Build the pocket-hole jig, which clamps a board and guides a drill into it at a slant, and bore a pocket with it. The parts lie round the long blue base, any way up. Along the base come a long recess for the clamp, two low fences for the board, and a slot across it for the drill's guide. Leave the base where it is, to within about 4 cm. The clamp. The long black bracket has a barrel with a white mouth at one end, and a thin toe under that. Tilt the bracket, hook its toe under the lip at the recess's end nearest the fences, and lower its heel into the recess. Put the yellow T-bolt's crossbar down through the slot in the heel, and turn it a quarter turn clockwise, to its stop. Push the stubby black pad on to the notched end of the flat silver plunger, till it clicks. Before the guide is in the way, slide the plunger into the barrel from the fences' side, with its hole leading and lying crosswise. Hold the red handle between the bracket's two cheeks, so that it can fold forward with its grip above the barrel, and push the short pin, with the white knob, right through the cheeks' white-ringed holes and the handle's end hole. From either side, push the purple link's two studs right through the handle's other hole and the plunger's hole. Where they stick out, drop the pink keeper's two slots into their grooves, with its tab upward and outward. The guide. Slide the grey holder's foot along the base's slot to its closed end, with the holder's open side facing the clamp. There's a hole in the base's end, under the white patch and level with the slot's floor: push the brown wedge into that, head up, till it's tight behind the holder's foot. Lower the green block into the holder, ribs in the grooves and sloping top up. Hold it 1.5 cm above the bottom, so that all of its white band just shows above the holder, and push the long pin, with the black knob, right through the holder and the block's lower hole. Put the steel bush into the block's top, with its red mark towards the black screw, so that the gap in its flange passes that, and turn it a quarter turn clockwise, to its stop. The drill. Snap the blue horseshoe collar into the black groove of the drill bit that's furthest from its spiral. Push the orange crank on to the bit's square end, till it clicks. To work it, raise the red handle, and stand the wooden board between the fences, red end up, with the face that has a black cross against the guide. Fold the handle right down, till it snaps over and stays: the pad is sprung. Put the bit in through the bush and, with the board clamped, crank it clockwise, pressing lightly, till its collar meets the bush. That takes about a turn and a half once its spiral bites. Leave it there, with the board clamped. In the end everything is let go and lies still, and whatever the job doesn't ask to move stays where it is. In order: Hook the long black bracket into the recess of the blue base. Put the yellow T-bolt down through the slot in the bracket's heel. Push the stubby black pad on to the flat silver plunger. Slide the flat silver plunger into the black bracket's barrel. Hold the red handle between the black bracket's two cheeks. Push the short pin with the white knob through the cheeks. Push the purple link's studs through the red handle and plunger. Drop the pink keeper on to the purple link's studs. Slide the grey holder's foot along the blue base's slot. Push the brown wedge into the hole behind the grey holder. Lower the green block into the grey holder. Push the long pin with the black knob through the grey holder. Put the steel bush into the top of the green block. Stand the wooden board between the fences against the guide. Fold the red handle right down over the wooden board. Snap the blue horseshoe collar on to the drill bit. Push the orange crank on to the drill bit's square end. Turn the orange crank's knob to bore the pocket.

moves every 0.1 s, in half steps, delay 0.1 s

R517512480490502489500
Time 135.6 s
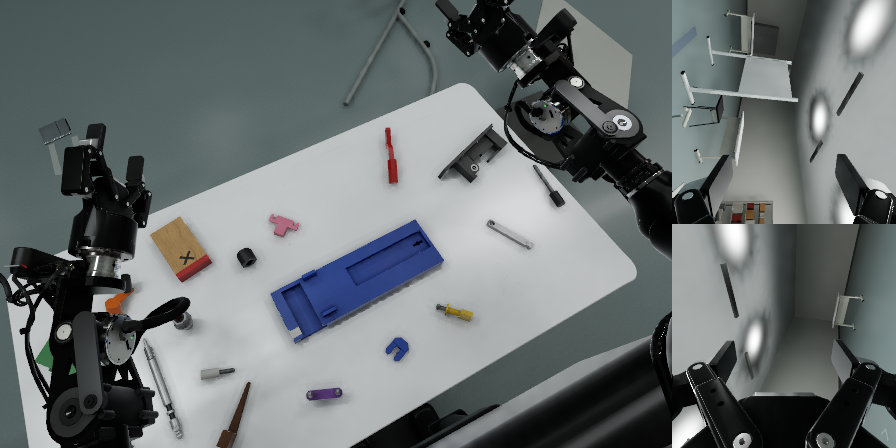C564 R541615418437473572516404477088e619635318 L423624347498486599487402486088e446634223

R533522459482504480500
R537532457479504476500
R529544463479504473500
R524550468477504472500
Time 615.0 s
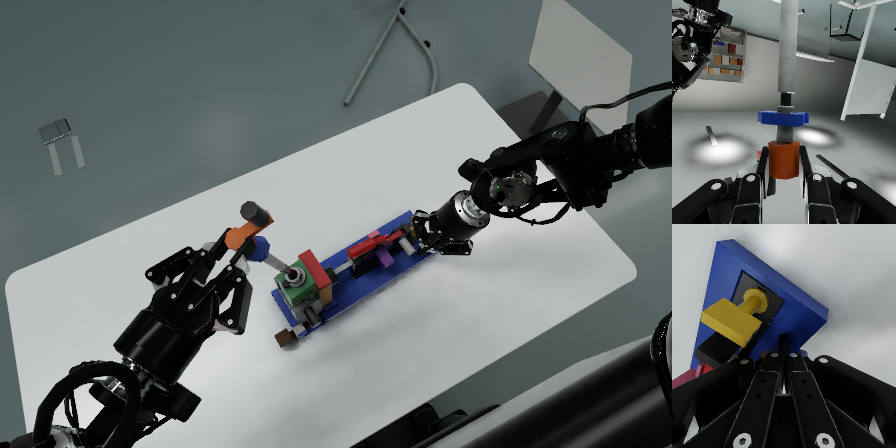C564 R540705337464593494415470543000e602597330 L470620307551501586415515550027e438590195

R500500500
R500500500
R499494502
R497492501
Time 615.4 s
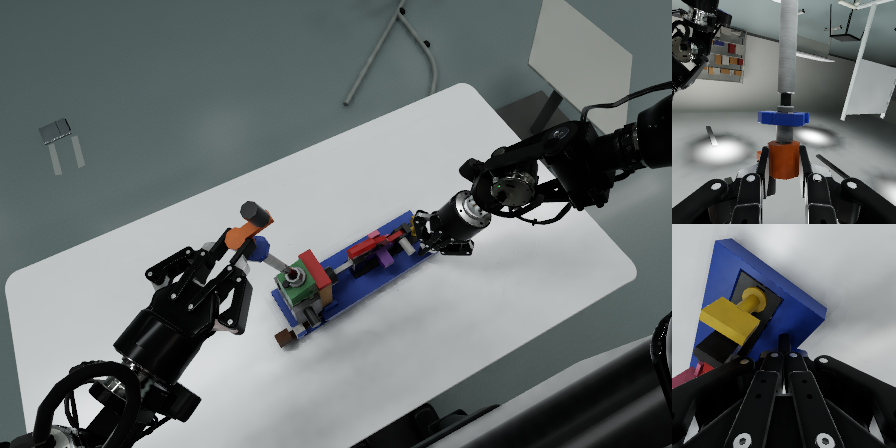C564 R540705337464593494415470543000e602597330 L470620307551501586415515550027e438590195

R499494502
hold
hold
L502508501
R497500501 L504514500
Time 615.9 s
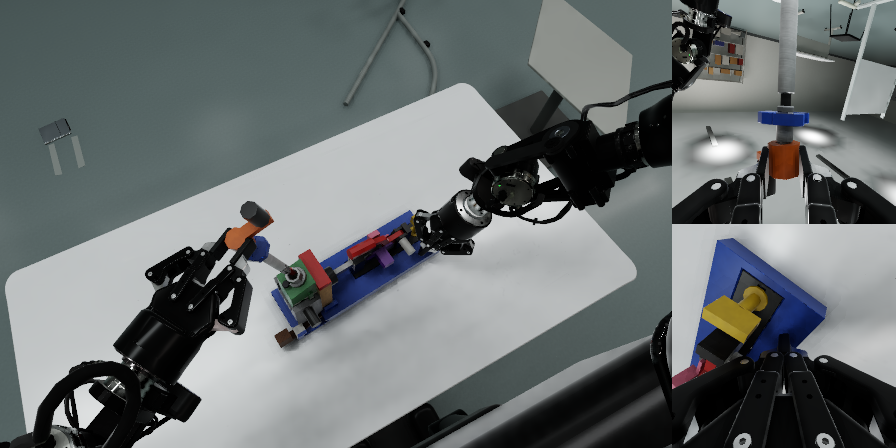C564 R540704337464593494415470543000e602597330 L470621307551501586415515550027e438590195

L504516500
R497502501 L504516500
L502512501
L503512499
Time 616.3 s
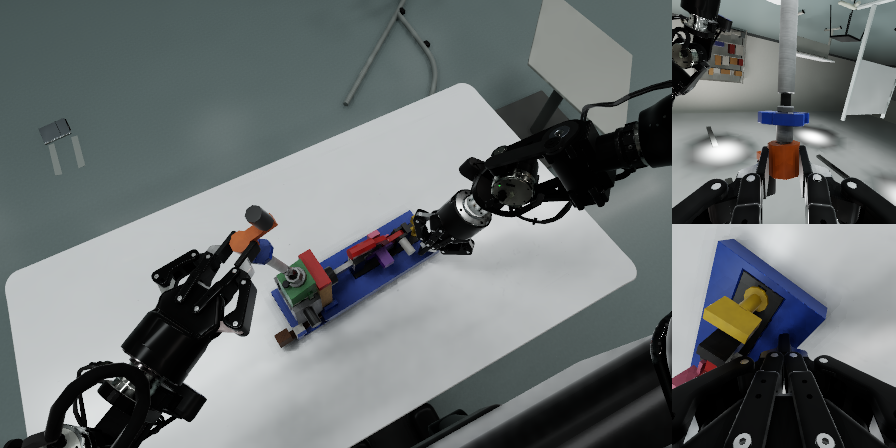C564 R540704337464593495415470543000e602597330 L471624307551501586415515550027e437591196

R500504500 L503514499
L503514499
L502506501
hold
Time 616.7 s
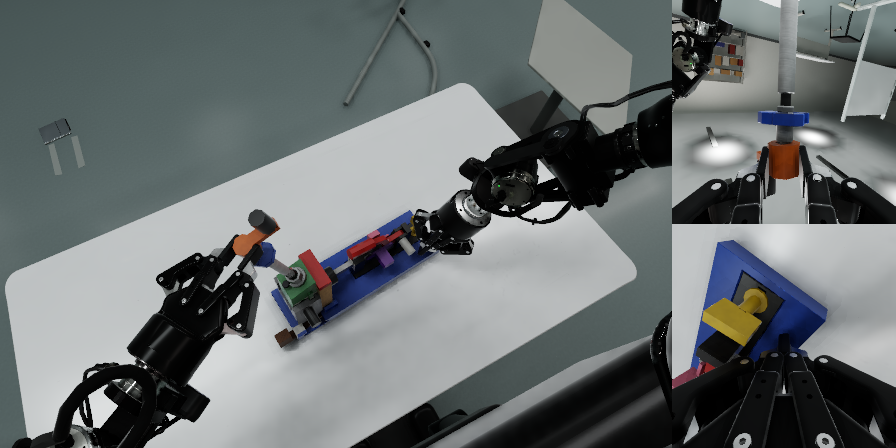C564 R540704338464593495415470543000e602597330 L472626307551501586415515550027e437592197

hold
hold
L502504501
L502508501
L502510501
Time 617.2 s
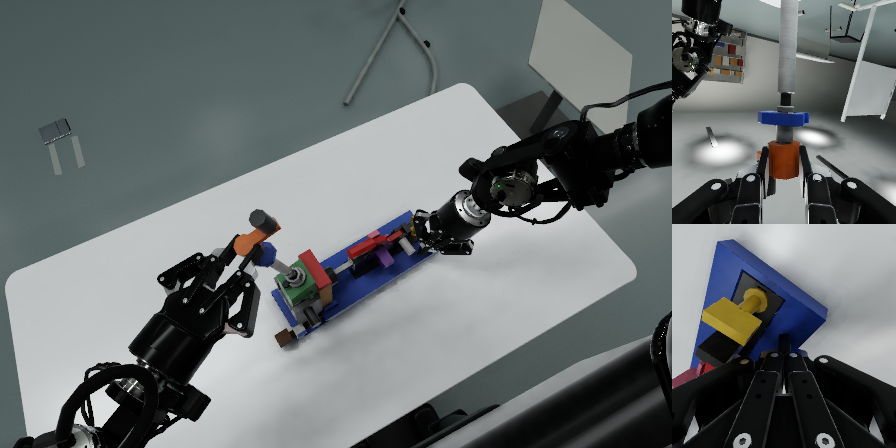C564 R540705337464593495415470543000e602597330 L472626307551501586415515550027e437592198

L502510501
L502510501
L502510501
L502510501
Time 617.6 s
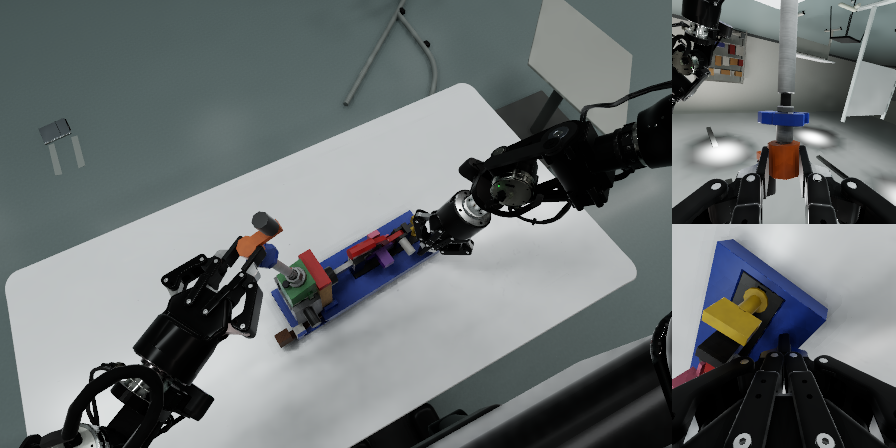C564 R540705337464593495415470543000e602597330 L472628307551501586415515550027e436593198

L502510501
L502506501
L500504500
hold
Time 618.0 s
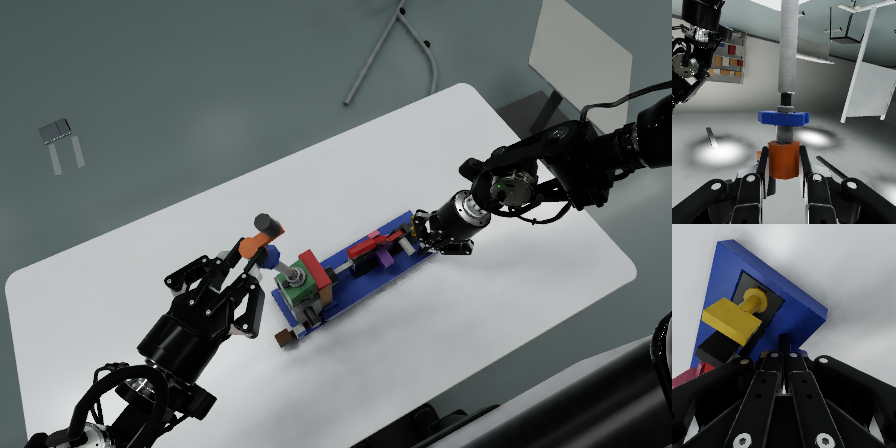C564 R540705337464593495415470543000e602597330 L473629308551501586415515550027e436594199

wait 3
L502506501
L503510502
L503514502
L503514502
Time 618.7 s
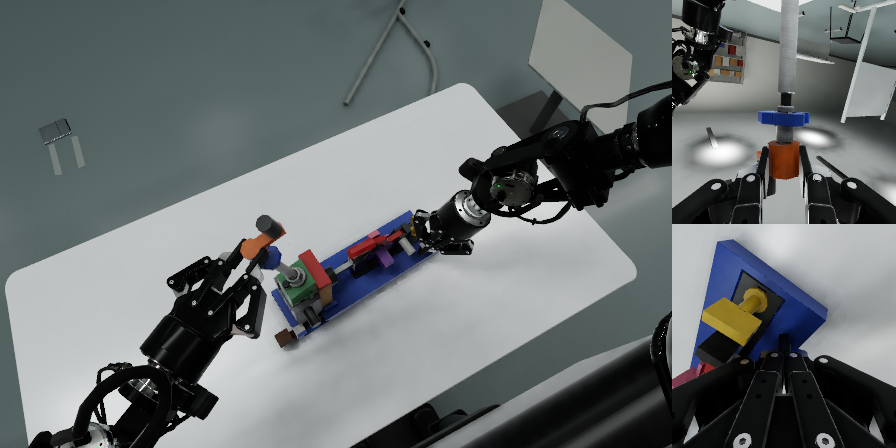C564 R540705338464593495415470543000e602597330 L473631308551501586415515550027e436595200

L503514502499500502490
L502514504
L502514504
L503514502
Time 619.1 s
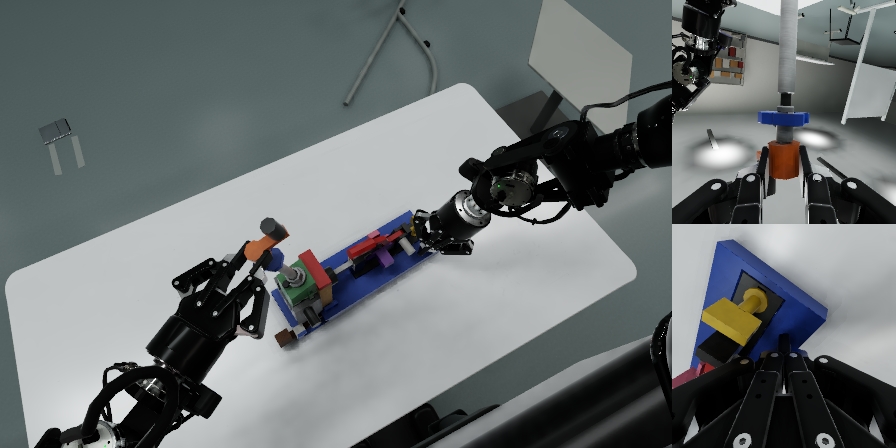C564 R540705338464593495415470543000e602597330 L474634308551502586415514550027e436596201

L502508501
hold
hold
hold
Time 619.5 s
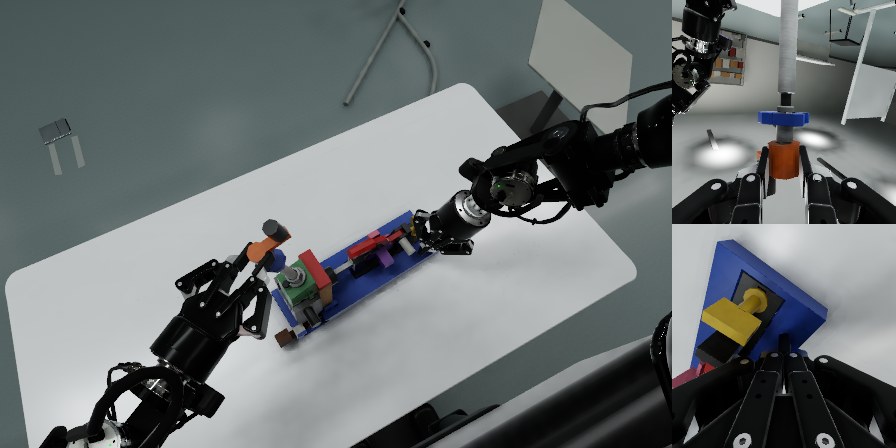C564 R540705338464593495415470543000e602597330 L474635309551502586415514550027e435597202

L503512502499500502490
L507524504
L507526504498500503490
L505524503
L505516503
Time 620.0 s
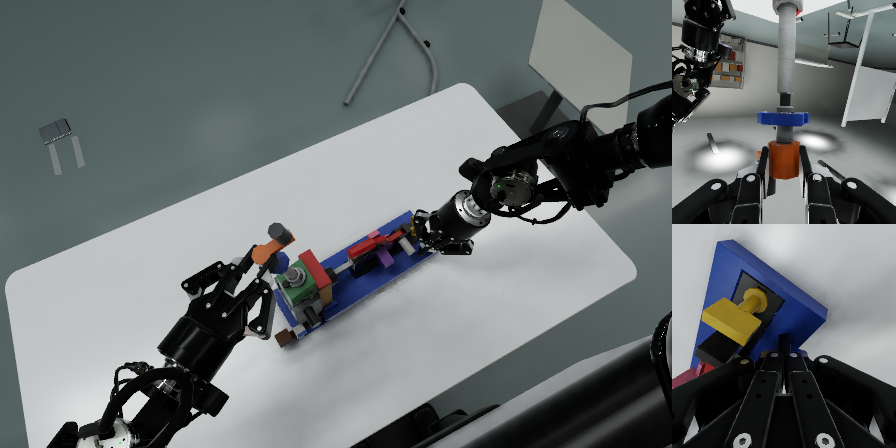C564 R540705338464593495415470543000e602597330 L475639309551504586414513550027e435599204

L505514503
L503514502
L502512501
L502512501
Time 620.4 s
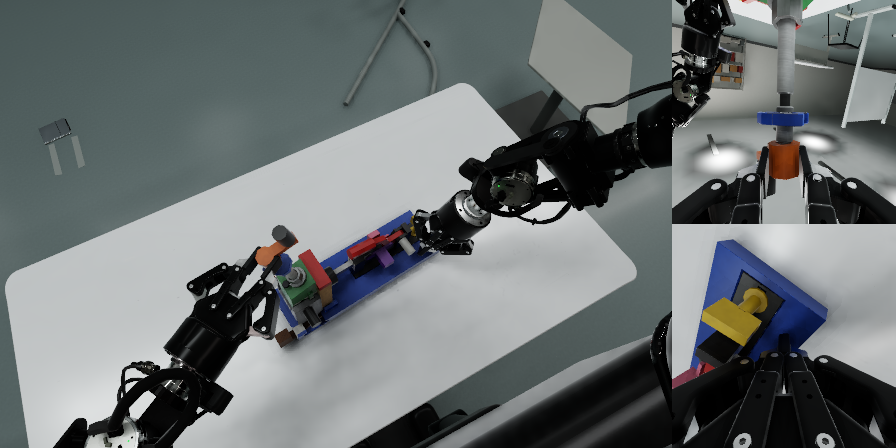C564 R540705338464593495415470543000e602597330 L476642310551504586414513550027e435600205

L503512502
L504510500
L503506499
hold
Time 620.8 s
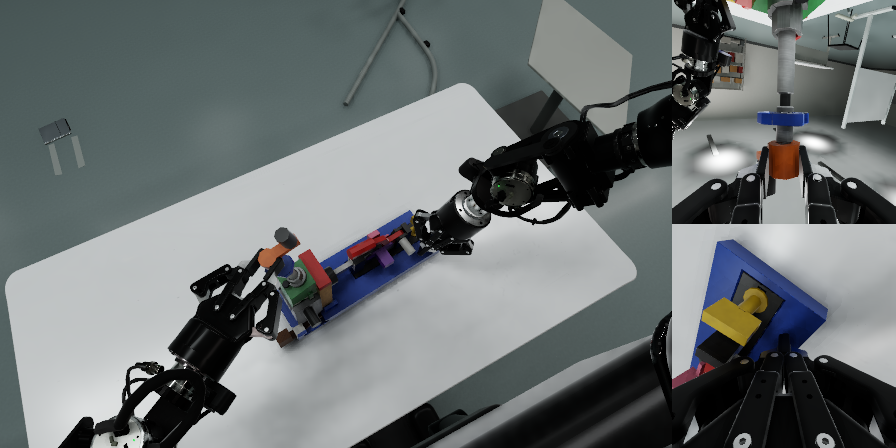C564 R540705338464593495415470543000e602597330 L476644310551504586414513550027e435602206

hold
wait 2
L503514502
L507528504
L509534505
